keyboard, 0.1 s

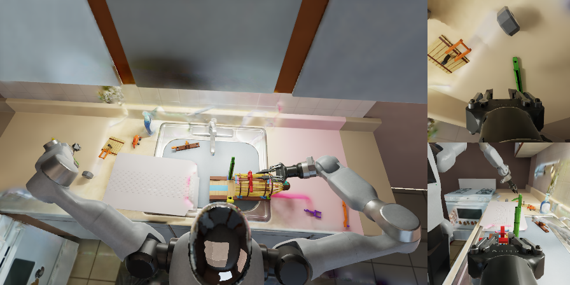R 210 1037 461, -96 29 1, 0 0 100, 19. L -709 1123 641, -30 80 53, -83 6 -56, 37. Camera 1228, 1 85 52, 100 -1 0

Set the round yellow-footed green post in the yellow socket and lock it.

R> x1 L> a4 f4 q1 z2
